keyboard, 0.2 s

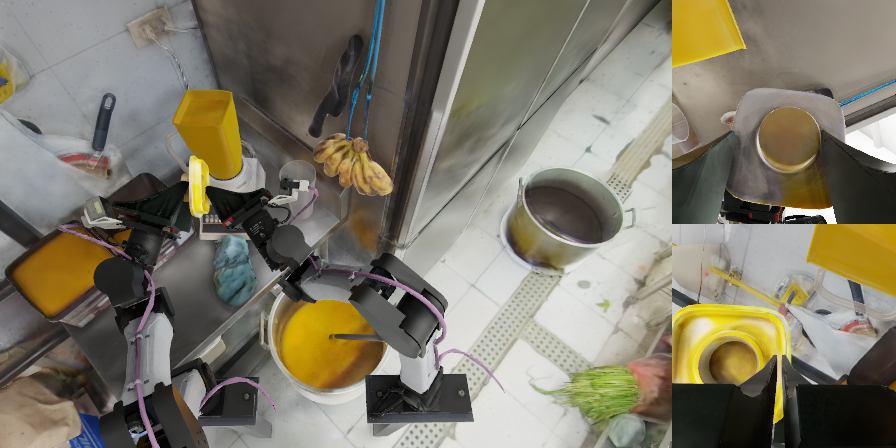R -234 635 455, -57 -38 73, 4 88 48, 4. L -276 608 432, 26 -33 91, 11 -92 -36, 72. Camera 963, 0 86 51, 100 0 0

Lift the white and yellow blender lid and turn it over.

R> x4 L> x1
